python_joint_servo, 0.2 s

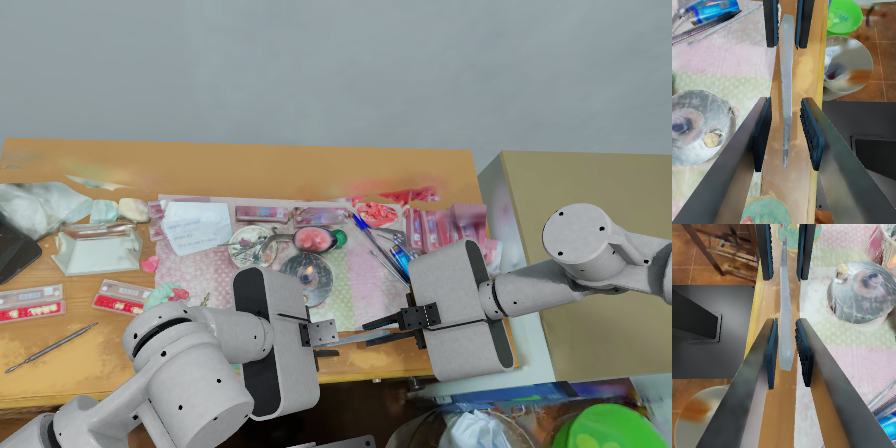R joints 9 94 -68 -64 27 -33 74, 458 -165 82, 1 59 -81, 100 0 1, 14. L joints -134 -111 149 -57 -46 66 32, 458 -96 76, 0 -58 -81, -100 -1 1, 23. Camera 382 29 733, 35 -23 -91, -18 -97 18
right.servo_j([0.156, 1.637, -1.181, -1.124, 0.469, -0.580, 1.295])
right.gripper.move(0.014)
left.servo_j([-2.331, -1.935, 2.596, -0.995, -0.795, 1.149, 0.552])
left.gripper.move(0.023)

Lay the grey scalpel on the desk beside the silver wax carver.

right.gripper.move(0.008)
left.servo_j([-2.335, -1.938, 2.594, -0.992, -0.798, 1.149, 0.559])
left.gripper.move(0.024)
